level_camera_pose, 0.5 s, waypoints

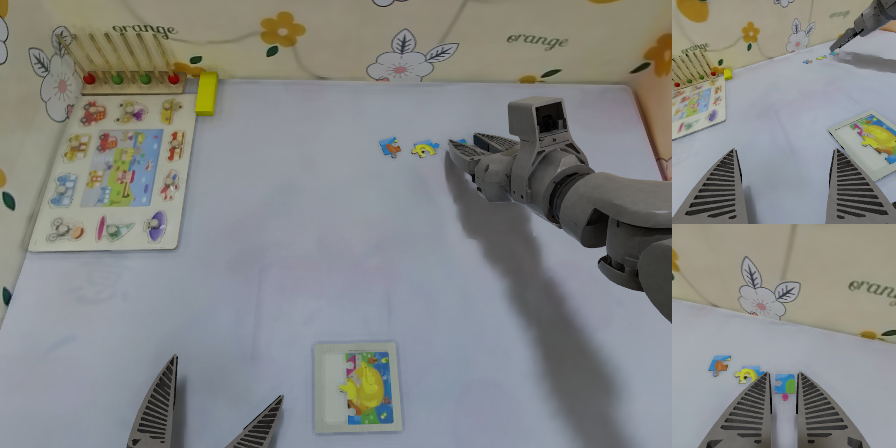R 204 560 398, -20 65 74, 96 -1 27, 35. L -131 525 37, 16 60 78, 93 17 -32, 119. Base. Camera 591, 0 91 42, 100 0 0
R551640349480565574596499527035 L467631259516560578593517468119 B500500500

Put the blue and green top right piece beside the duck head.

R551639349480564574596499527036 L467631259517561578593516467119 B500500501
